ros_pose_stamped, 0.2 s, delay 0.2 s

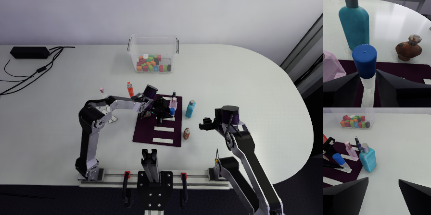R 225 -256 169, 70 11 -71, 16 -99 0, 50. L 309 -77 51, 2 -78 -63, -100 -1 -2, 25. Camera -135 -35 884, 50 1 -86, 0 -100 -1
right_pose: {position: {x: 0.2252, y: -0.2559, z: 0.1695}, orientation: {x: -0.921, y: -0.075, z: -0.381, w: 0.030}}
right_gripper: {position: 0.0497}
left_pose: {position: {x: 0.3089, y: -0.0772, z: 0.0510}, orientation: {x: 0.637, y: -0.639, z: 0.313, w: 0.298}}
left_gripper: {position: 0.0245}

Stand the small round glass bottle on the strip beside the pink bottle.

right_pose: {position: {x: 0.2252, y: -0.2560, z: 0.1694}, orientation: {x: -0.921, y: -0.075, z: -0.380, w: 0.030}}
right_gripper: {position: 0.0504}
left_pose: {position: {x: 0.3067, y: -0.0761, z: 0.0471}, orientation: {x: 0.638, y: -0.639, z: 0.308, w: 0.298}}
left_gripper: {position: 0.0000}
